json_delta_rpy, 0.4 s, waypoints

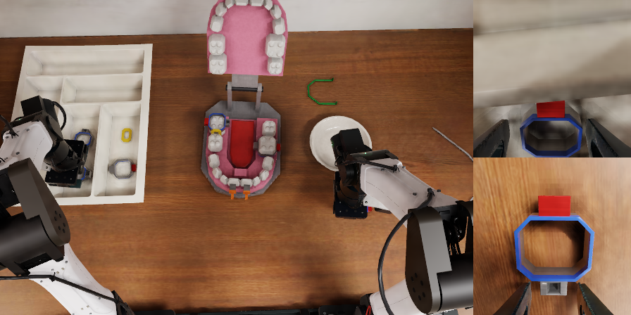R 254 -241 17, -2 -14 -99, -99 12 0, 32. L 346 391 19, 1 3 -100, 100 -9 0, 55. Camera 32 30 906, 36 -2 -93, -3 -100 1

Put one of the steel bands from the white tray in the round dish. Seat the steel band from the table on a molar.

{"right": {"position": {"x": -0.3, "y": 0.2, "z": -0.6}, "rotation": {"roll": 0.0, "pitch": 0.1, "yaw": 0.0}, "grip": 0.05}, "left": {"position": {"x": 0.5, "y": 0.1, "z": -0.6}, "rotation": {"roll": 0.1, "pitch": 0.1, "yaw": -0.1}, "grip": 0.30}}
